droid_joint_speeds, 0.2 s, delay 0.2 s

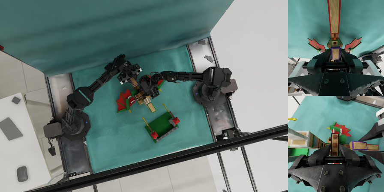R joints -24 5 27 53 37 -82, 87 -22 143, -24 64 -73, 94 35 0, 31. L joints 31 28 -17 -22 83 -76, 182 16 145, -34 -14 -93, 36 -93 1, 31. Camera -94 22 1495, 12 -4 -99, -24 -97 1

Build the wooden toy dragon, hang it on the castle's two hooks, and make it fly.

[0.00, 0.00, 0.00, 0.00, 0.00, 0.00, 1.00, 0.00, 0.00, 0.00, 0.00, 0.00, -0.01, 1.00]
